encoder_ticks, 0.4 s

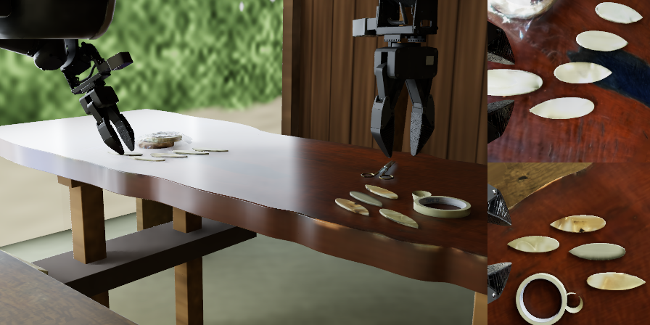R joints -66 -65 82 -109 -14 65 56, 403 -378 114, -1 -2 -100, 91 -42 0, 43. L joints 0 51 -11 -84 -1 14 -62, 393 373 14, 20 -47 -86, -92 -40 1, 41. Camera -432 -838 300, 70 68 -22, 70 -72 0
1302,1303,2985,809,1887,2789,2686,43,2046,2634,1928,1097,2038,2203,1347,41

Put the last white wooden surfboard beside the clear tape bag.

1302,1303,2985,809,1887,2789,2686,43,2082,2671,1970,1010,2068,2265,1330,43
